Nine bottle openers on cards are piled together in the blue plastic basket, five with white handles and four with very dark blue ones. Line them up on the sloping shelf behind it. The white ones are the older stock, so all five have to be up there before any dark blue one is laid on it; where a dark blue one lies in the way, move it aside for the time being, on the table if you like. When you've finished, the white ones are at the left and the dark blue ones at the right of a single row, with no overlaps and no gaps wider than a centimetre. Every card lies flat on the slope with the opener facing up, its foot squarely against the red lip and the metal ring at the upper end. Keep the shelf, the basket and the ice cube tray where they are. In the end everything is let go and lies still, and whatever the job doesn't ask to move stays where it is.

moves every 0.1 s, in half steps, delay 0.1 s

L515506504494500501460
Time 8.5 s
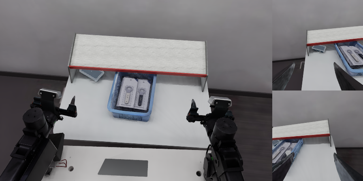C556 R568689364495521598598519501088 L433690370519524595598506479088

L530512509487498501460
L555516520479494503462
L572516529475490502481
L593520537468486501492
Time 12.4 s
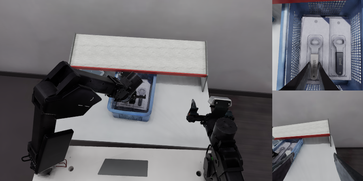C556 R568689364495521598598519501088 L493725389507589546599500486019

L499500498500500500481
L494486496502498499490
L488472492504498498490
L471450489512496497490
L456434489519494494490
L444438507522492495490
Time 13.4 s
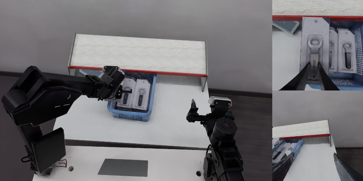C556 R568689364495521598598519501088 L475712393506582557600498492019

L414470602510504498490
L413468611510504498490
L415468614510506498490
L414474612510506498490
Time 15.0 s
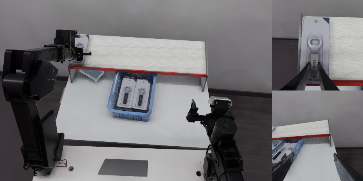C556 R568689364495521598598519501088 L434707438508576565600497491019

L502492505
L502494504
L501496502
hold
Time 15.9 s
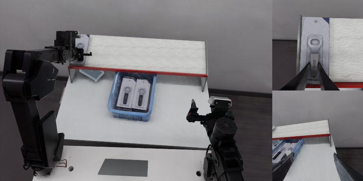C556 R568689364495521598598519501088 L436709438509574567599497490019

L492522497
L493518499
L494514496
L494514492
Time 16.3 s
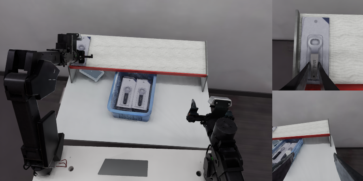C556 R568689364495521598598519501088 L435711438509574567599497490019

L494510492
L496506495
L495504498
L494504496
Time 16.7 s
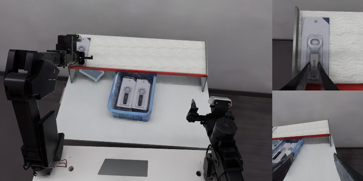C556 R568689364495521598598519501088 L435712438509574567599497490019

L494504496
L497504497
L497504497
L497504497
L497504497
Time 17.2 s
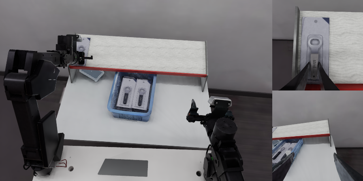C556 R568689364495521598598519501088 L435712438508574567600497491019

L497504497
L497504497
L499502498
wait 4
L499502498497500499517
L501502497497500499517
L502500499500502500514
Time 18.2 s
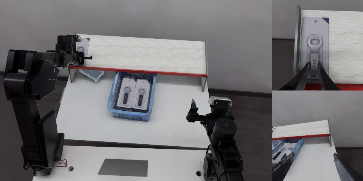C556 R568689364495521598598519501088 L435712437508574566600497492033

hold
hold
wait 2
L501488493
L500476485
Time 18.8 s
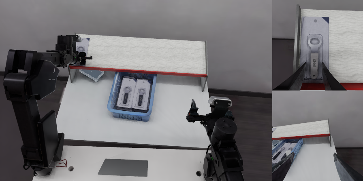C556 R568689364495521598598519501088 L435712437508575566600497492035

L517468475498500501500
L535466469
L563480450494502501500
L582488438492502501500
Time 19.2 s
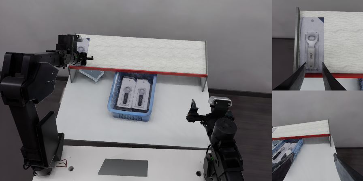C556 R568689364495521598598519501088 L440707430507576565600498491035

L597498428490502502500
L605506425489502500500
L606514424487502501500
L604514423487500501500
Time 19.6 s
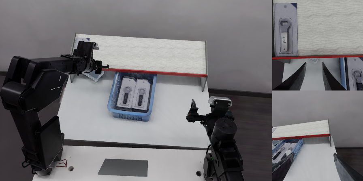C556 R568689364495521598598519501088 L460709416509581559599499487035

L604516423488500503500
L605518425488500503500
L605518427488500503500
L603520426488500503500
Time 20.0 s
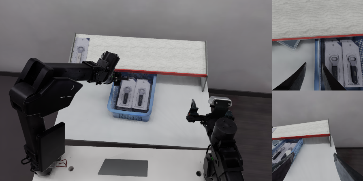C556 R568689364495521598598519501088 L482712401509585552599499483035

L592516431490498502500
L582516438490498502500
L558510457495498502500
L537508470497498503500
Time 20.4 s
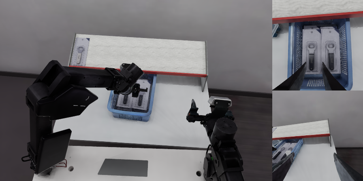C556 R568689364495521598598519501088 L498715389510588546598499481035

L515502489
hold
hold
hold
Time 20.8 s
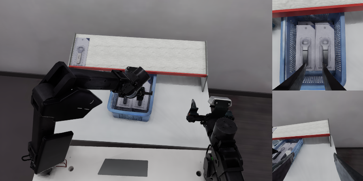C556 R568689364495521598598519501088 L500715387509589545598499482035

hold
hold
hold
hold
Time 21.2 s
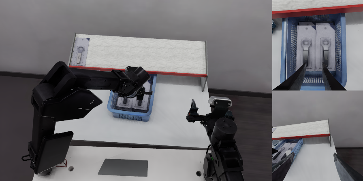C556 R568689364495521598598519501088 L500715388508589546599500483035

L485520505
L467540510
L464548512500498500500
L472542515
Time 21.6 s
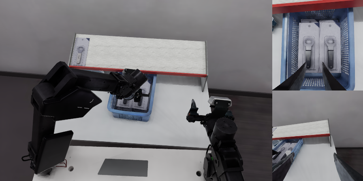C556 R568689364495521598598519501088 L494721389506589546599501485035

L484536509
L490532507
L495522504
L499516503
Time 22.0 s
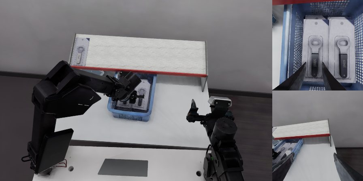C556 R568689364495521598598519501088 L491727390506588546599501485035

L503508501
L502504499
hold
hold
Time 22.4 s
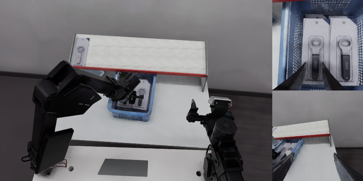C556 R568689364495521598598519501088 L491728390506588546599501485035

hold
hold
hold
hold
hold
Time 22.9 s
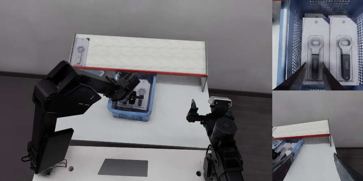C556 R568689364495521598598519501088 L491728390507589546599500484035

hold
L500500500500500500465
L500500500500500500465
L500500500500500500479
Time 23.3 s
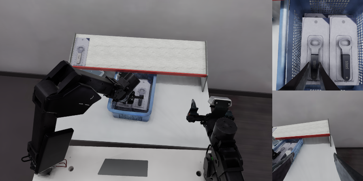C556 R568689364495521598598519501088 L491728390507589546599500484020

L500500500500500500481
L500500500500500500481
L500500500500500500481
R518500501497506497500 L498484496
R536500502492510497500 L499468492502498499490
R570496504483520492500 L513456485
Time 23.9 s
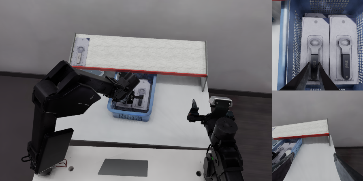C556 R572690364499524597598518496088 L491726390508589546599500484020

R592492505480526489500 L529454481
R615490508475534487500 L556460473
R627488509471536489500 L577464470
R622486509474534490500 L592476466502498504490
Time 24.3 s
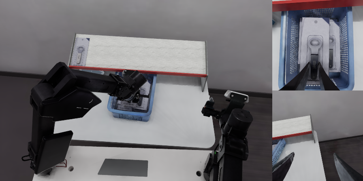C556 R593690365523541588595510471088 L502718385509588547599498483020

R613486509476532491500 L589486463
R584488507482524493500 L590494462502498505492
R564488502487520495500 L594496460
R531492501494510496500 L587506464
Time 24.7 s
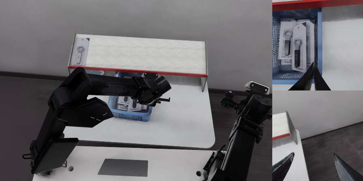C556 R610689366538552577589503454088 L523715378509588547598500482000

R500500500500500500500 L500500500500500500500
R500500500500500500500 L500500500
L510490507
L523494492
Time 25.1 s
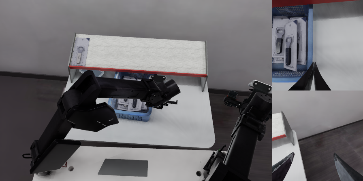C556 R611689366539553576588502453088 L527715377510587547598498482000

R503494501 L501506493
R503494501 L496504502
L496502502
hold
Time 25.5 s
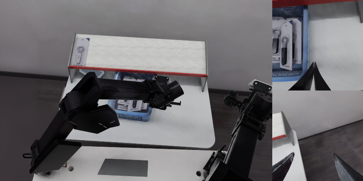C556 R611689366539552576588502453088 L528715376510588547598499481000

hold
hold
hold
hold
